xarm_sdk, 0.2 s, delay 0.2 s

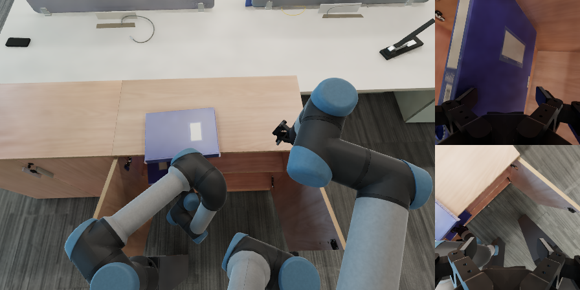R 336 -254 777, 2 0 -100, -69 -73 -1, 85. L 520 192 80, 77 36 -53, 48 23 85, 85. Camera 76 -34 1442, 40 -1 -92, -3 -100 -1
right.set_servo_cartesian([336.1, -254.4, 777.5, -179.2, -1.2, -43.4])
right.set_gripper_position(849)
left.set_servo_cartesian([519.6, 191.6, 79.5, 122.1, 0.3, 115.1])
left.set_gripper_position(849)

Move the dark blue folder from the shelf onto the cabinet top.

left.set_servo_cartesian([502.5, 192.1, 88.8, 122.3, 0.1, 114.9])
left.set_gripper_position(850)
